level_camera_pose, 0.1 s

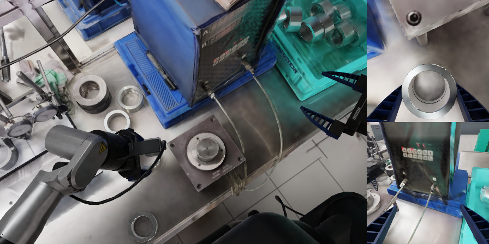R 311 692 271, -79 27 54, 57 3 82, 102. L -108 896 154, 41 91 7, 18 0 -98, 76. Camera 923, 0 96 28, 100 0 0
R578673318421527554557503582102 L473724289541591507518500402076

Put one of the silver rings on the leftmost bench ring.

L473714286541591508518500402055
